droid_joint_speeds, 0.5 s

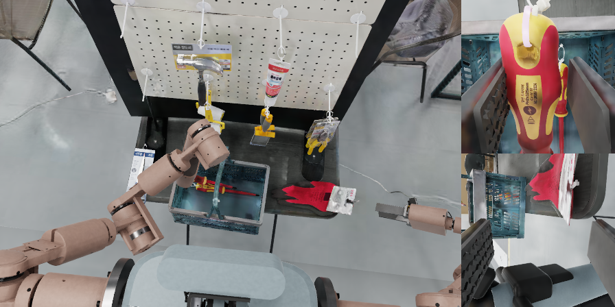R joints -88 55 127 -48 79 112 -40, 373 -468 146, 25 86 -45, 2 -46 -89, 60. L joints -119 -114 138 -77 -1 123 -135, 415 153 201, -2 18 -98, 99 -11 -4, 32. Camera -27 -12 1422, 40 3 -92, 9 -100 1

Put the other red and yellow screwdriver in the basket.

[0.00, 0.00, 0.00, 0.00, 0.00, 0.00, 0.00, 0.27, 0.07, 0.08, 0.08, 0.36, -0.30, -0.61, -0.15, 1.00]
